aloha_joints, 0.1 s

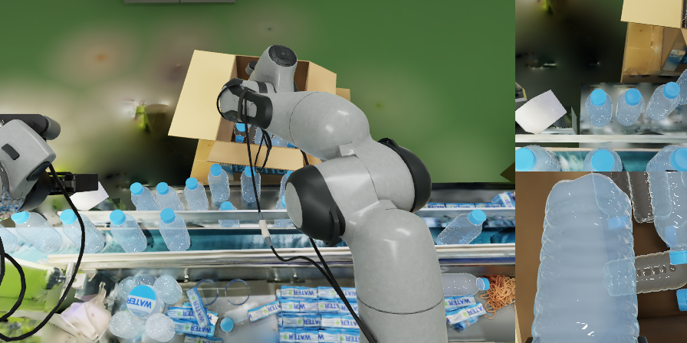R joints 11 52 7 -79 15 146 23, 760 5 141, 20 28 -94, -30 -89 -33, 58. L joints 3 -65 6 -158 3 123 6, 349 296 507, 50 0 -87, -1 -100 0, 89. Camera 49 -30 1068, 49 -1 -87, -1 -100 0
[0.045, -1.126, 0.107, -2.766, 0.052, 2.149, 0.101, 0.99, 0.195, 0.906, 0.115, -1.387, 0.258, 2.542, 0.393, 0.65]

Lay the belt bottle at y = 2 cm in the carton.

[0.045, -1.126, 0.107, -2.766, 0.052, 2.149, 0.101, 0.99, 0.216, 1.062, 0.098, -1.234, 0.225, 2.630, 0.354, 0.21]
